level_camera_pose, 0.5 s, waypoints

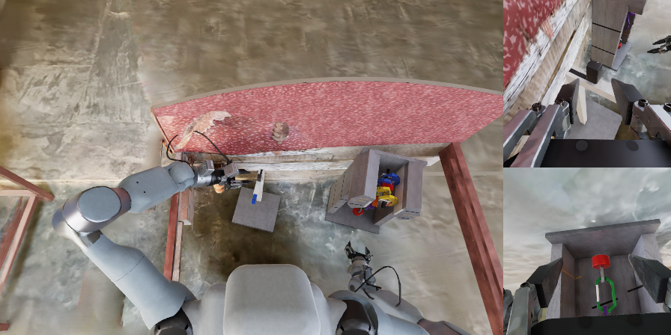R 501 1420 228, 27 70 67, -93 1 37, 77. L -8 1080 436, 79 57 22, 27 0 -96, 37. Camera 1549, 0 91 40, 100 0 0
R625855307527570567407501537077 L498770359579557522527500404037

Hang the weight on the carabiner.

R625854304527569567407501536078 L498770359579557522527500404036
